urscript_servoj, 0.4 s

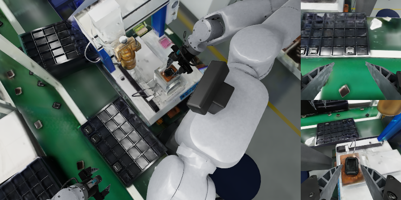R joints -18 18 -24 -140 41 23 20, 210 -194 182, 29 48 -83, 86 -51 0, 46. L joints 76 -2 -37 -95 -8 -21 -57, 223 365 85, -13 -39 -91, -95 30 0, 81. Camera 97 167 1010, 14 -23 -96, -85 -52 0
servoj([-0.3077, 0.3209, -0.4232, -2.4493, 0.7179, 0.4044, 0.3417]) # right
rq_move(113) # right
servoj([1.3183, -0.0424, -0.6442, -1.6620, -0.1334, -0.3705, -0.9873]) # left
rq_move(5) # left

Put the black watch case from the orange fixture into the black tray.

servoj([-0.3091, 0.3143, -0.4249, -2.4411, 0.7126, 0.3972, 0.3463]) # right
rq_move(183) # right
rq_move(0) # left
